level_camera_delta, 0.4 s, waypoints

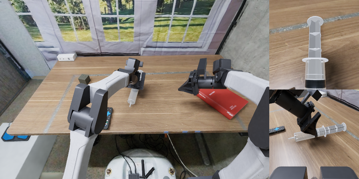R 230 478 450, -82 39 41, 46 3 89, 0. L -11 565 556, 15 72 68, 98 0 -22, 74. Camera 624, -1 72 69, 100 2 0

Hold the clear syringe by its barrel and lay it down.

L505519512498501501500
